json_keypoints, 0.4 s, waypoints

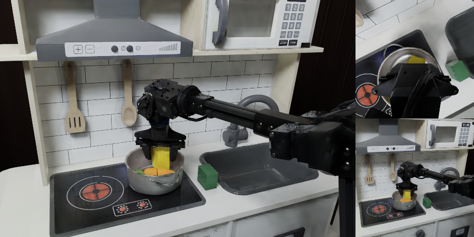R 388 86 58, 31 -19 -93, -50 -86 1, 37. Camera -101 287 351, 83 -40 -38, -42 -91 4
{"arm": {"points": [350.5, 109.2, 170.0, 402.0, 110.8, 57.9, 373.2, 61.3, 58.6]}}

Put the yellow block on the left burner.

{"arm": {"points": [350.0, 114.4, 210.0, 391.6, 101.2, 97.8, 381.6, 83.3, 98.0]}}
